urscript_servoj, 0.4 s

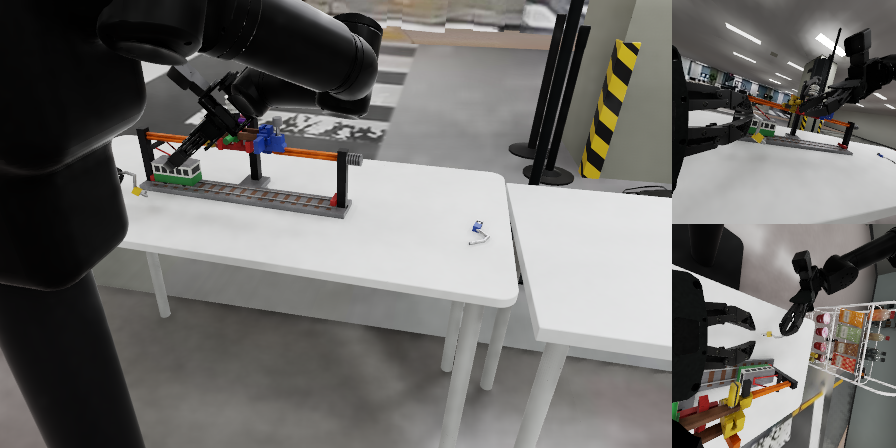R joints -61 -33 85 -89 -37 19 37, 466 91 144, 3 77 -63, 99 6 13, 22. L joints -15 62 -74 -93 -21 1 49, 449 230 103, 88 -47 -1, -11 -19 -98, 6. Camera -420 -484 559, 84 19 -50, 22 -98 1
servoj([-1.0707, -0.5700, 1.4867, -1.5612, -0.6414, 0.3333, 0.6382]) # right
rq_move(190) # right
servoj([-0.2636, 1.0886, -1.2845, -1.6281, -0.3740, 0.0195, 0.8520]) # left
rq_move(236) # left

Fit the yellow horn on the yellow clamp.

rq_move(185) # right
servoj([-0.3234, 1.0843, -1.3215, -1.6428, -0.5873, 0.0896, 0.7921]) # left
rq_move(255) # left
